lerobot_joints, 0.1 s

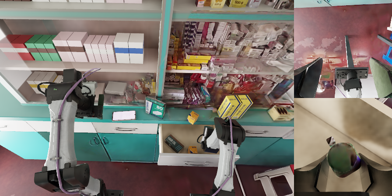R joints -7 140 46 49 41 27, 381 -422 82, 45 -73 -52, -82 -56 8, 52. L joints 12 87 110 -88 6 11, 276 314 510, 44 -2 -90, -2 -100 1, 87. Camera -100 46 1067, 67 3 -75, 4 -100 0
{"right_j1.pos": -7.3, "right_j2.pos": 139.7, "right_j3.pos": 46.4, "right_j4.pos": 49.3, "right_j5.pos": 41.4, "right_j6.pos": 27.4, "right_grip.pos": 59, "left_j1.pos": 11.6, "left_j2.pos": 86.6, "left_j3.pos": 109.7, "left_j4.pos": -87.7, "left_j5.pos": 6.0, "left_j6.pos": 10.8, "left_grip.pos": 100}

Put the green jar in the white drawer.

{"right_j1.pos": -6.1, "right_j2.pos": 144.9, "right_j3.pos": 49.2, "right_j4.pos": 49.9, "right_j5.pos": 46.1, "right_j6.pos": 31.0, "right_grip.pos": 53, "left_j1.pos": 11.6, "left_j2.pos": 86.6, "left_j3.pos": 109.7, "left_j4.pos": -87.7, "left_j5.pos": 6.0, "left_j6.pos": 10.8, "left_grip.pos": 100}
